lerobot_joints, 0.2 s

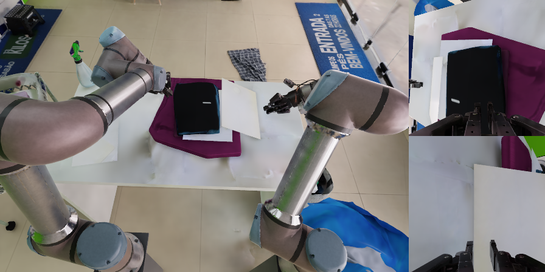R joints 65 -50 90 -99 -45 -38, 651 -263 46, 0 79 -62, 1 62 79, 26. L joints 79 -75 102 -126 -120 -19, 584 187 208, 5 -52 -85, -9 85 -52, 11. Camera -129 42 964, 56 -1 -83, 2 -100 2
{"right_j1.pos": 64.5, "right_j2.pos": -50.4, "right_j3.pos": 89.6, "right_j4.pos": -99.3, "right_j5.pos": -45.2, "right_j6.pos": -37.7, "right_grip.pos": 30, "left_j1.pos": 78.7, "left_j2.pos": -75.3, "left_j3.pos": 101.9, "left_j4.pos": -125.9, "left_j5.pos": -119.7, "left_j6.pos": -19.0, "left_grip.pos": 13}

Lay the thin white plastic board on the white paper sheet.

{"right_j1.pos": 66.2, "right_j2.pos": -48.8, "right_j3.pos": 92.0, "right_j4.pos": -105.8, "right_j5.pos": -44.8, "right_j6.pos": -35.1, "right_grip.pos": 30, "left_j1.pos": 75.1, "left_j2.pos": -69.7, "left_j3.pos": 99.8, "left_j4.pos": -132.1, "left_j5.pos": -123.7, "left_j6.pos": -21.8, "left_grip.pos": 18}
